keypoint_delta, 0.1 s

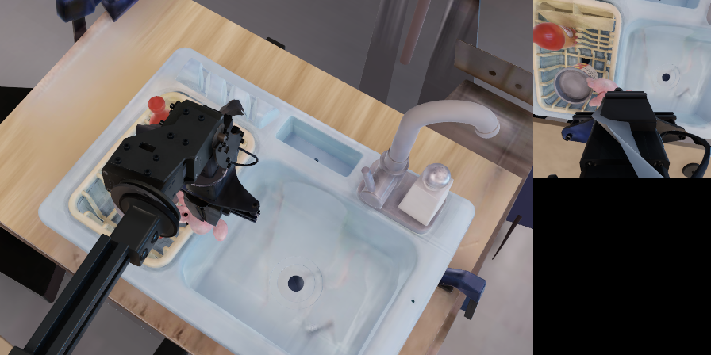R -56 588 242, -2 100 0, 91 2 -41, 1. Camera 738, 0 91 42, 100 0 0

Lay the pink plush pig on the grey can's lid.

R477501512499499496491499500
